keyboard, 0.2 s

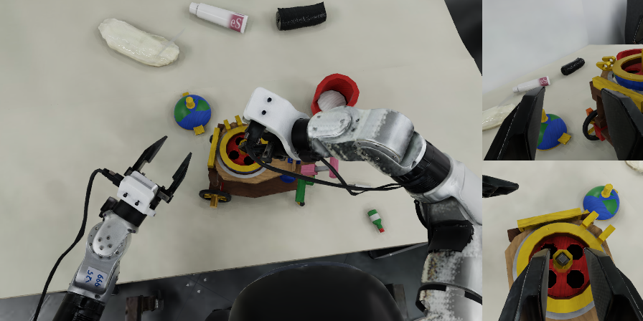R 11 512 241, -70 66 28, 37 0 93, 27. L -106 522 227, 54 -13 83, 83 26 -50, 44. Camera 686, 0 93 37, 100 0 0

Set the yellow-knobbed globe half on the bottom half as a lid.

R> d6 r8 w8 i1 j1 L> a4 f17 w24 k4 q3 x2
